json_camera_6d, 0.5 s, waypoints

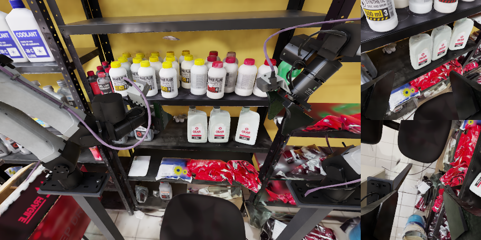R 292 8 497, -51 73 46, -11 -58 81, 69. L -76 -27 601, 58 -47 66, 81 30 -50, 84. Camera 375, -4 -80 -59
{"right": {"position": [0.292, 0.008, 0.497], "rotation": [-0.854, -0.361, -0.375, -0.108, -0.582, 0.806], "gripper": 0.069}, "left": {"position": [-0.076, -0.027, 0.601], "rotation": [-0.039, -0.829, -0.557, 0.814, 0.297, -0.499], "gripper": 0.084}}

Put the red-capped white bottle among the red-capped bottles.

{"right": {"position": [0.292, 0.009, 0.497], "rotation": [-0.854, -0.361, -0.374, -0.108, -0.581, 0.807], "gripper": 0.070}, "left": {"position": [-0.077, -0.012, 0.608], "rotation": [0.021, -0.836, -0.548, 0.803, 0.341, -0.489], "gripper": 0.083}}
